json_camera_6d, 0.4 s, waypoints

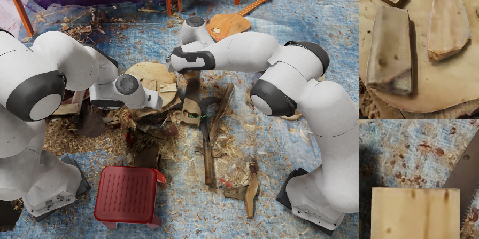R 35 -225 1220, -7 45 89, 93 -29 22, 56. L -169 -63 1122, -2 16 99, 99 15 -1, 75. Camera 1115, 1 -45 -90
{"right": {"position": [0.035, -0.225, 1.220], "rotation": [-0.358, -0.844, 0.401, 0.931, -0.290, 0.221], "gripper": 0.056}, "left": {"position": [-0.169, -0.063, 1.122], "rotation": [0.146, -0.975, 0.165, 0.989, 0.147, -0.007], "gripper": 0.075}}

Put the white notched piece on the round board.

{"right": {"position": [-0.024, -0.227, 1.213], "rotation": [-0.326, -0.859, 0.394, 0.945, -0.284, 0.163], "gripper": 0.051}, "left": {"position": [-0.167, 0.008, 1.121], "rotation": [0.078, -0.992, 0.096, 0.997, 0.077, -0.013], "gripper": 0.077}}
